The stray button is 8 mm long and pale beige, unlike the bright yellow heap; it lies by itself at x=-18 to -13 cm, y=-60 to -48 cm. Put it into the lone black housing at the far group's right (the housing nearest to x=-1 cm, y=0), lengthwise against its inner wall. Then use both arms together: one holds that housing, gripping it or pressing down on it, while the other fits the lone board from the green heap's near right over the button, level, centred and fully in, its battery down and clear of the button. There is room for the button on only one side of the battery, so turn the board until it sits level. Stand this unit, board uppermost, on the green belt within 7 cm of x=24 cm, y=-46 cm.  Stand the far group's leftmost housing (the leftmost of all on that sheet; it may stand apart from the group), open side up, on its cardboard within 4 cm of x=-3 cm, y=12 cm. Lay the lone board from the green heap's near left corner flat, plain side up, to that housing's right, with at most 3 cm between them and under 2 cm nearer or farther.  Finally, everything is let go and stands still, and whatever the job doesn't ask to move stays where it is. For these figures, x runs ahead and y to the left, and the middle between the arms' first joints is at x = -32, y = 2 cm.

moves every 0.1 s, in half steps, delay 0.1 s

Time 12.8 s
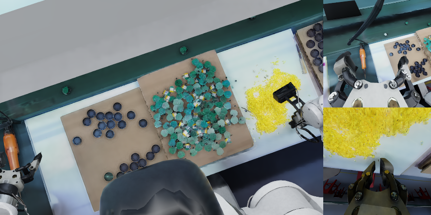C581 R615831290500600499585500553012e630730224 L396773262498558581600498504120e444759149

R501504504
R501504503
R501504503
R501504503
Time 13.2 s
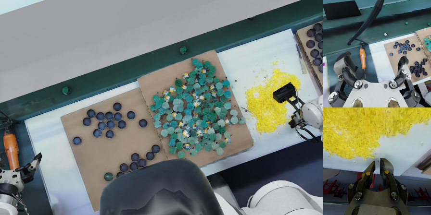C581 R615832290500600500585500553012e629730224 L396773262498558581600498504120e444759149

R501504504
R501504504
R501502504
R501502503
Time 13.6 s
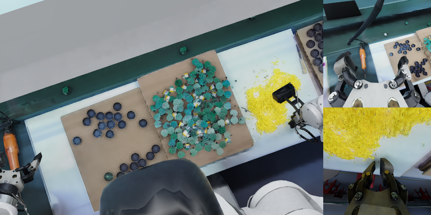C581 R615833290500600499585500553012e629730225 L396773262498558581600498504120e444759149

R501504503
R501504503
R501504504
R500500500
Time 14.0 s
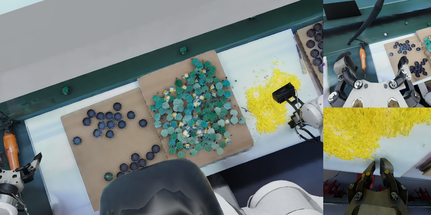C581 R615833290500600500585500553012e629730225 L396773262498558581600498504120e444759149

R500500500
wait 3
R499502502
R499502502500500500495
R500504500500500500495
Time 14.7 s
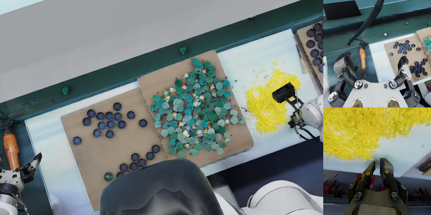C581 R615833290500600500585500553011e629730225 L396773262498558581600498504120e444759149

R503502499500500500495
R503502499500500500495
hold
hold
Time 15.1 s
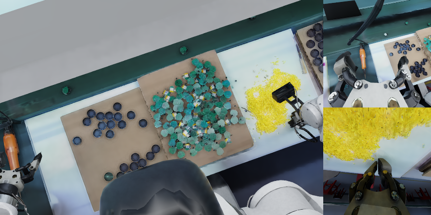C581 R615833291500600500585500553002e629730225 L396773262498558581600498504120e444759149

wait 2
R503484499500500500514
R501466498500500500512
R497462501500500500508
R497466501
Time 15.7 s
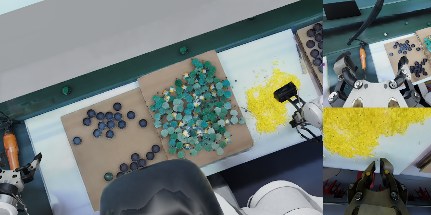C581 R615829290501600500585500552012e630729224 L396773262498558581600498504120e444759149

R500480500
R500494500
hold
hold
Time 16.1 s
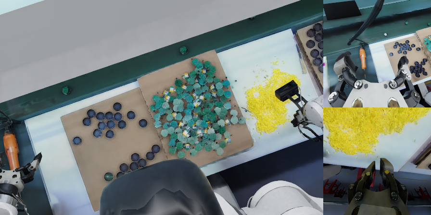C581 R615826290501600500585500552012e630728222 L396773262498558581600498504120e444759149

hold
R499504497
R501510496
R502514494
R503510497
R501510498
R501512498
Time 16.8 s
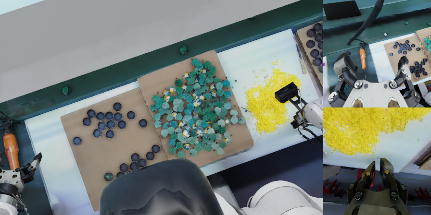C581 R616828289501600500585500552012e630728222 L396773262498558581600498504120e444759149

R501514496
R503508499
R500508500
R499512504
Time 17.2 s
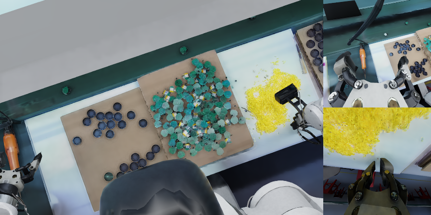C581 R616830289501600500585500552012e630729222 L396773262498558581600498504120e444759149

R499510502
R501504503
R501502504
R499502504
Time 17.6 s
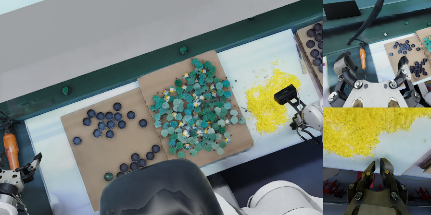C581 R616832288500600499585500552012e630730223 L396773262498558581600498504120e444759149

R499502504
R501502504
R501504504
R501504504
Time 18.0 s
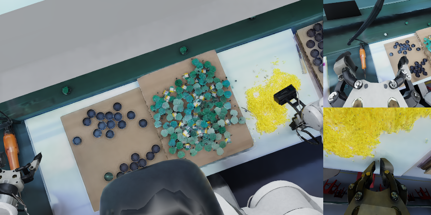C581 R616833288500600499585500552012e629730223 L396773262498558581600498504120e444759149

R501502504
R500500500
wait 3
R500500500
R500502500
R500502500500500500495
R500502500500500500495
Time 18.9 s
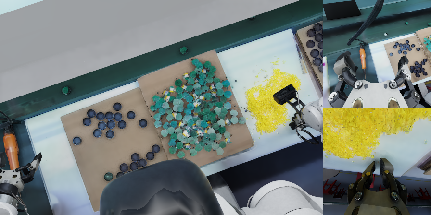C581 R616833289500600500585500552011e629730223 L396773262498558581600498504120e444759149

R500500500500500500495
R500500500500500500495
hold
hold
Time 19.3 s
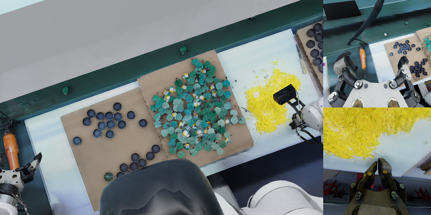C581 R616833289500600500585500552002e629730223 L396773262498558581600498504120e444759149

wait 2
R500474500500500500506
R500450500
R471440499509498505500
R445440495515494511500
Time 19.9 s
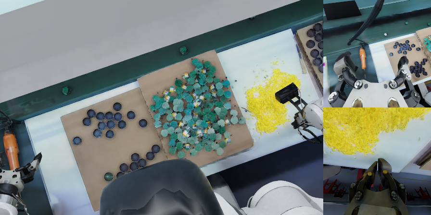C581 R615827289500600501585500553002e630729220 L396773262498558581600498504120e444759149

R413454489522492517500
R394468490528490519500
R383476486529490522500
R383476486529490522500
